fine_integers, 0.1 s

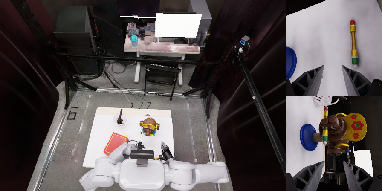R 281 -146 193, 91 36 -21, 25 -7 97, 32. L 240 2 102, 20 -49 -85, -95 11 -29, 32. Camera -105 -16 1518, 54 3 -84, 4 -100 -1
28097,-14624,19301,12831,16026,14352,3209,23979,221,10211,18321,-22113,7823,3160

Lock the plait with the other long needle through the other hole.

28086,-14651,19291,12830,16029,14344,3224,23483,-240,9960,18179,-21891,7394,3188
